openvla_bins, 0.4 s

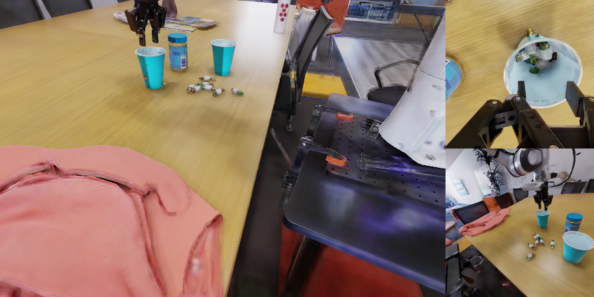R -232 -339 808, -11 77 63, -57 47 -67, 49. Camera 378, 5 -80 -60

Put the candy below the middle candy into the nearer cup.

128 128 128 128 128 128 139
